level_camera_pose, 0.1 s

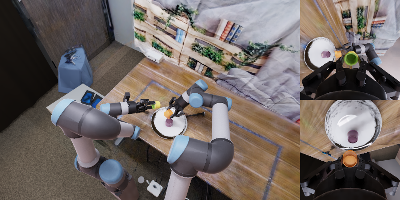R 134 1114 642, -59 78 -19, 38 6 -92, 46. L 8 994 625, 92 26 28, 28 -96 -3, 49. Camera 1262, 0 83 55, 100 0 0
R533779410441578481538506408046 L502748406592526528528404497049

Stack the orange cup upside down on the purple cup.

R534783410457589487539505408006 L502748406592526528528404497041
